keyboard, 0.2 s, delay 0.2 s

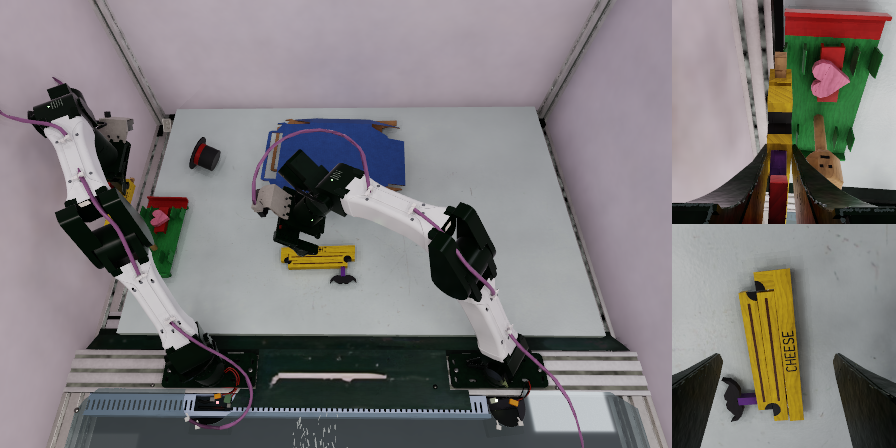R -102 837 442, -54 84 3, 8 2 100, 82. L -519 774 540, -7 98 20, 100 8 -4, 16. Camera 941, -2 87 49, 100 3 0

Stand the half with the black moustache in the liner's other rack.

R> a2 f2 i1 q1 l1 L> f7 k1 l1 x16
